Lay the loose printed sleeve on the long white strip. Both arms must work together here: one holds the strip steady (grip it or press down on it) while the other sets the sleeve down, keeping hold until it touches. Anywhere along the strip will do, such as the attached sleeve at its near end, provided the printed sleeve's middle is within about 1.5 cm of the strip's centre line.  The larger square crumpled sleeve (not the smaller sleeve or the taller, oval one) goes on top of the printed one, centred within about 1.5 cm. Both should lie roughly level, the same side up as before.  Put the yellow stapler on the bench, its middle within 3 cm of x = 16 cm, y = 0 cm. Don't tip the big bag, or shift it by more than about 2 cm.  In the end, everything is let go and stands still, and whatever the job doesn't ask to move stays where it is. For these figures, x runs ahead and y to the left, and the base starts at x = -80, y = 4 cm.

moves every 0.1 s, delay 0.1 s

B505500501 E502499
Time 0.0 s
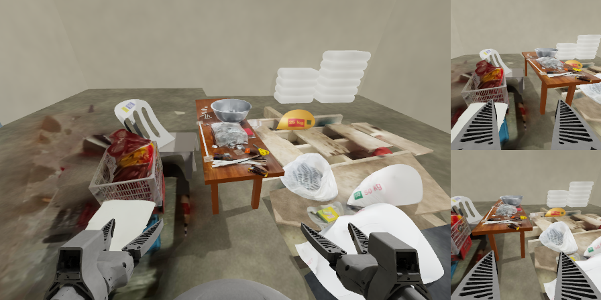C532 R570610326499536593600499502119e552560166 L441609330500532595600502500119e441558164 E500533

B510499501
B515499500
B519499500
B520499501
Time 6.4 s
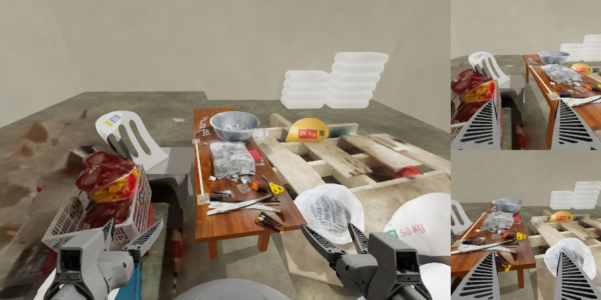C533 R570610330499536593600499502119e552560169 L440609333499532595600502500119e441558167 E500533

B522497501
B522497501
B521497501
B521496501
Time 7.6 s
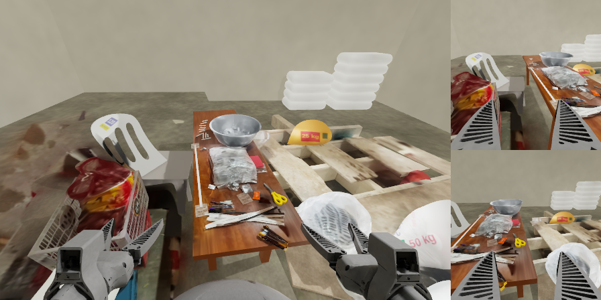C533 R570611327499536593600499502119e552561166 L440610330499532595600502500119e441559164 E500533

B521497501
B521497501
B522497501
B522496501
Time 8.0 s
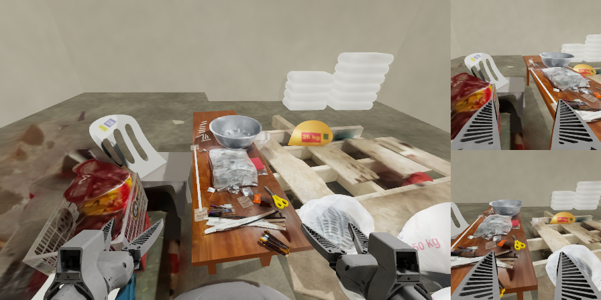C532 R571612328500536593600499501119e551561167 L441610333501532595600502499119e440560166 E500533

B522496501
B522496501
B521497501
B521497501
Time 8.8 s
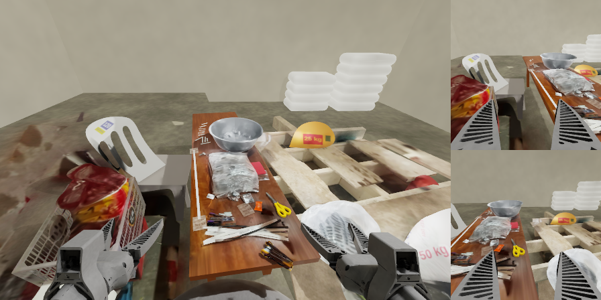C532 R570606325499536593600499501119e551555165 L441604330500532595600502499119e440554163 E500533

B522497501
B522497501
B522496501
B517497500
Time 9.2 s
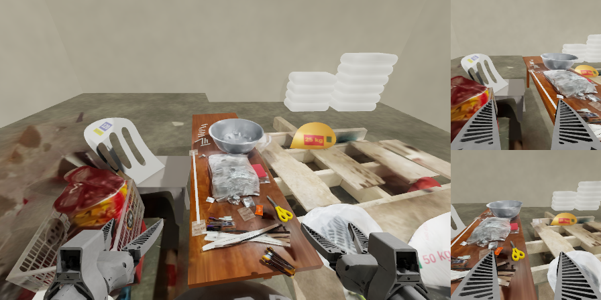C532 R569609328499536593600499502119e551559168 L440608332500532595600502500119e440557165 E500533

B511497500
B507497500
hold
hold
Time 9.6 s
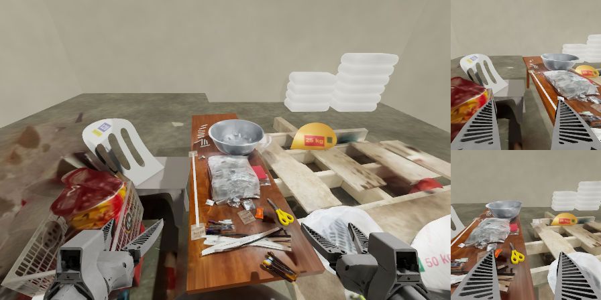C533 R570605329499536593600499502119e553555169 L440603332499532595600502500119e441554167 E500533

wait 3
R489506509496496499494 L505505508498505501489
R478512517492493498494 L509510516495509503489
R477510520492492497500 L511508519496510503500
R476508522492492497493 L513506521496510503489
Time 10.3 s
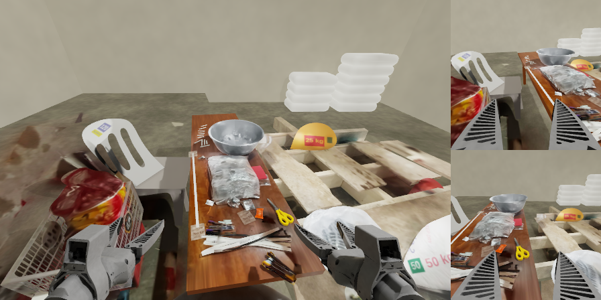C533 R564609333494543590600498508113e557564174 L442607336506536593600504492107e436560171 E500533

R474509524492491497493 L513508522495511503489
R477506523493492498500 L512505520496510503495
R477506523493492498493 L511506520497510503488
R473508525492491498493 L512510521496511503488
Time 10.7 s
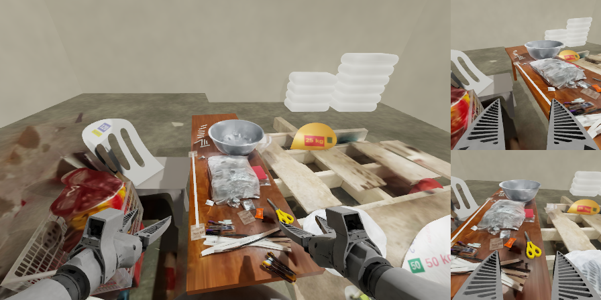C533 R555614340486555582598496519103e564586193 L447611343517543588597507478092e426572182 E500533

R477507523496492498500 L510508520496510503500
R490501515496496498500 L505502512498506502500
R487505513493495498493e581507573 L505504513497506503489e477507529
R487506510492496498493e584504571 L505505509497505502489
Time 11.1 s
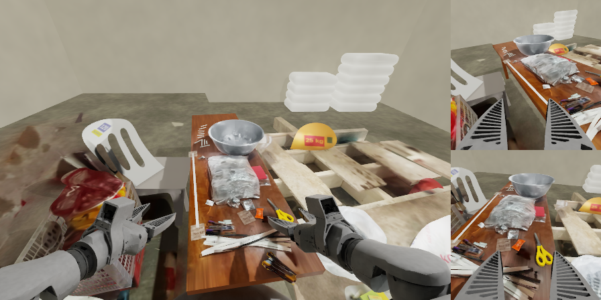C533 R547617346479559578596496528096e570597212 L451614349526549583594508466080e416579196 E500533

R488509517489494495500e589501597 L505505514498507503495
R487511519487493494500e581497606 L508508514496508502500
R486514525483491492494e615464628 L510511520495511504488
R484516530479490491494e636425649 L513513525494514505488
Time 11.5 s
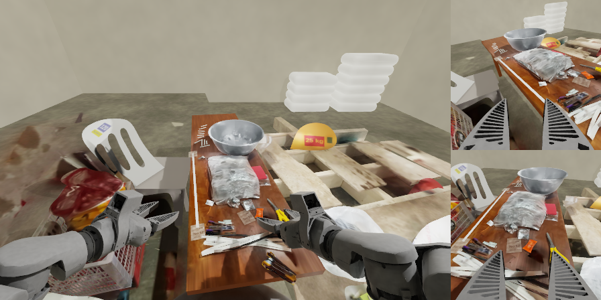C533 R537620349473563573594499535089e584598227 L454618354532554578589509456068e407581209 E500533

R502517526480494489500e620421630 L507507519496509503500
R529526528475502484500e615382641 L505506521496509504489
R544529532473507480500e589361642 L513513523494513504489
R563521536480512481493e564378606 L504505519497508504484
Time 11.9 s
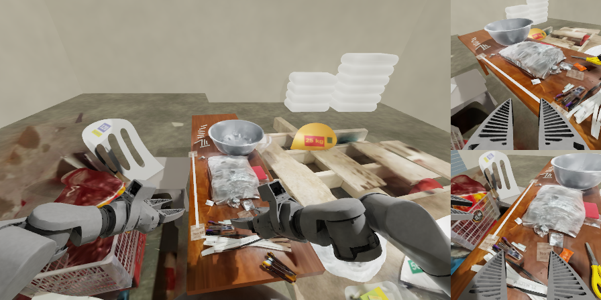C533 R515622349459571557584505554084e607586257 L459623361542562566580509441050e397579227 E500533

R576514539485517482493e547397573 L497497510500502502489e490490514
R578505540491518486500e535419545 L500499501500500500495e494493503
R564494537497516490500e524443524
R530489536496509492500e502454538 L505507511497506502500
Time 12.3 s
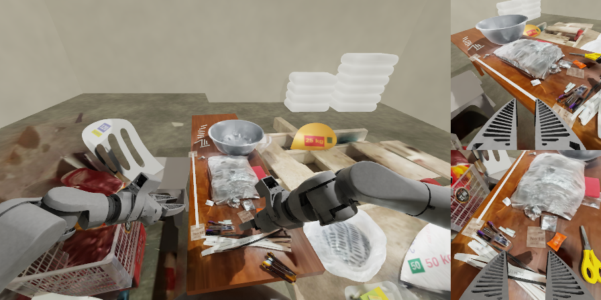C533 R526630353474585546588501547077e618562281 L460624365543564564578510438036e392575237 E500533

R498499522489501493500 L512513521493513504500
R488494531488499493500e468455568 L509510531494515506488
R486490535489499493500e460461562 L506506536495514506488
R489489524495499496500 L500498527498507503500
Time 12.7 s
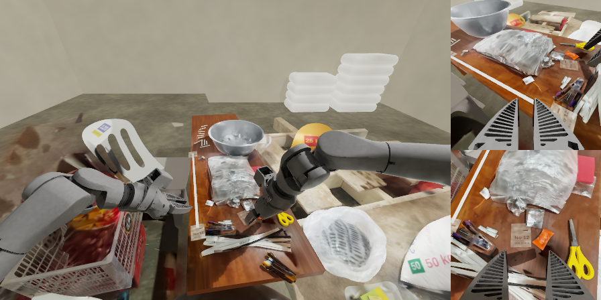C532 R529634359486594530590500543077e613547298 L466632369551572547564505424026e389568254 E500533

R489496515495498496493 L497494528500505503489
R491506506490499495493 L505505520497509503489
R491505508491499495500e467478528 L503500524498508503500
R494502506496499497500e481475518 L499494520500504502500
